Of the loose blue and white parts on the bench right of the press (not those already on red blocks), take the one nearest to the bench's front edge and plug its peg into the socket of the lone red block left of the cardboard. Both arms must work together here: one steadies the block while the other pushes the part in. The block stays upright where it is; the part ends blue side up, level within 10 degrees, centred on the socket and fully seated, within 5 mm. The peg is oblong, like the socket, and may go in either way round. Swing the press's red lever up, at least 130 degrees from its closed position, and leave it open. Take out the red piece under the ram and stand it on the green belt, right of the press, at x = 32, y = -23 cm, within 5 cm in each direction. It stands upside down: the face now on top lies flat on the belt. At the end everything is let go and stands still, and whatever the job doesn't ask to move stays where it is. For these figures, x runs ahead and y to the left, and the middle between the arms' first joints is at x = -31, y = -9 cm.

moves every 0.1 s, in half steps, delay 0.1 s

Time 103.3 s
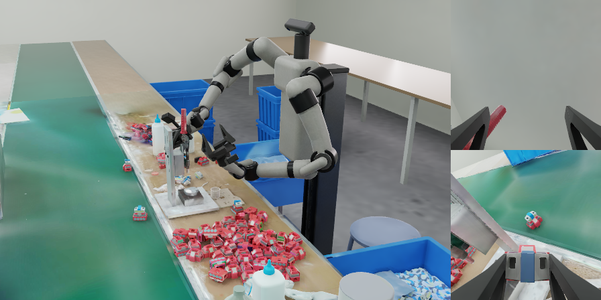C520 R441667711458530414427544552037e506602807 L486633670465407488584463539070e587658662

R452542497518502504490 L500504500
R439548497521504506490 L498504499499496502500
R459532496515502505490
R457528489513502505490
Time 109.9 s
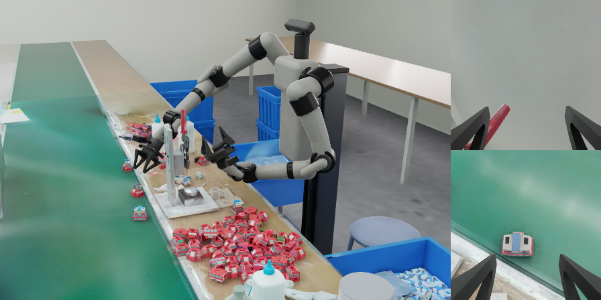C520 R411690711451570447426499567058e493607778 L485635670466407488582464544070e587661670

hold
hold
hold
hold
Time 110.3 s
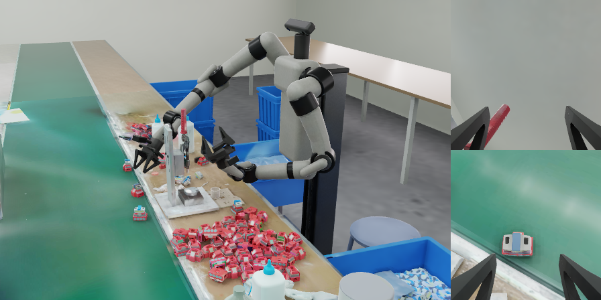C520 R411690711451570447426499567058e493607778 L485635670466407488582464544070e587661670

done
